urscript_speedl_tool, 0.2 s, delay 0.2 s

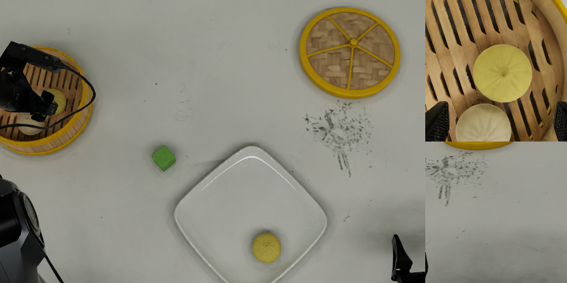R 369 911 160, -7 44 89, 100 0 8, 100. L -337 910 425, 15 95 29, 92 -2 -40, 71. Camera 1013, 0 94 35, 100 0 0

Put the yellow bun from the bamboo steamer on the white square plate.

speedl(in_tool([0.000, 0.000, 0.000, 0.00, 0.00, 0.00]), a=5) # right
rq_move(0) # right
speedl(in_tool([-0.001, -0.002, 0.085, 0.00, 0.00, 0.00]), a=5) # left
rq_move(74) # left
